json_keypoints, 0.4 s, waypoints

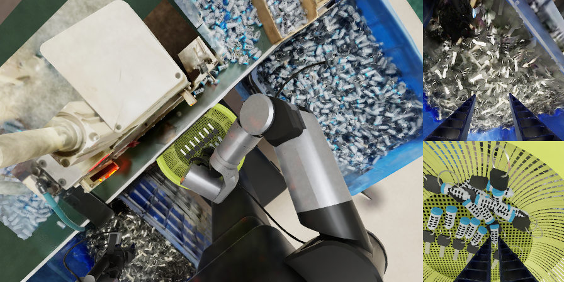R 193 -69 -100, 0 0 -100, -35 94 0, 12. L 128 451 -134, -5 5 -100, -71 -71 0, 54. Camera 324 -236 756, -13 12 -99, -68 -73 0
{"right": {"points": [193.0, -68.3, 20.3, 198.7, -83.7, -99.7, 187.5, -53.6, -99.8]}, "left": {"points": [133.4, 444.8, -14.7, 101.6, 425.1, -134.5, 153.9, 477.1, -134.2]}}

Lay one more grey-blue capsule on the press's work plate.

{"right": {"points": [194.3, -67.2, 48.0, 198.1, -76.8, -72.0, 191.1, -58.1, -72.0]}, "left": {"points": [133.5, 445.0, -14.7, 101.3, 424.5, -134.5, 154.6, 477.7, -134.3]}}
